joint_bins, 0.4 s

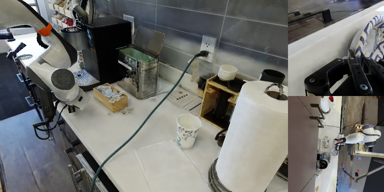R joints 34 9 -18 -146 93 140 -54, 434 227 26, 16 69 -71, 16 69 70, 13. Camera 255 -579 553, 52 66 -55, 79 -61 1

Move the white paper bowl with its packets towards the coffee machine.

127 129 128 129 129 128 128 16
